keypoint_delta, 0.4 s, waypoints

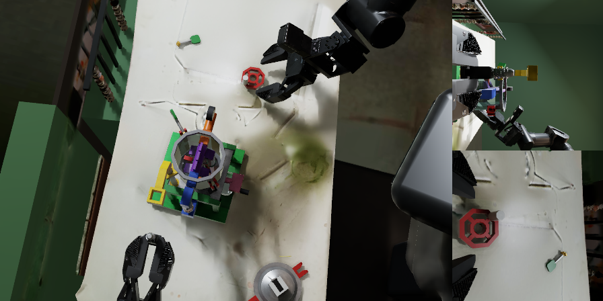R 79 1078 522, -69 71 12, 17 1 99, 74. L -140 933 102, 21 -15 97, 98 0 -21, 17. Camera 1105, 0 96 30, 100 0 0

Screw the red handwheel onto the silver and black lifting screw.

R488517504499498506497498496 L500500500486500503514500497
